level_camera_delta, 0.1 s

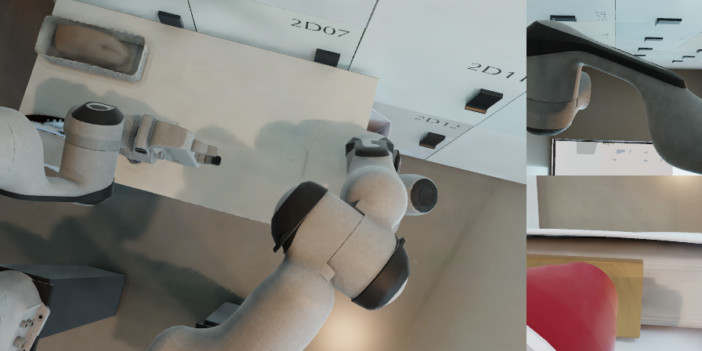R 261 1456 189, -23 96 15, -23 10 -97, 5. L -96 1125 217, 97 0 -24, 0 -100 1, 77. Camera 1346, 0 99 16, 100 0 0

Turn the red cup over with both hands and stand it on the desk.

R521433493503483499499 L500500500500500500501
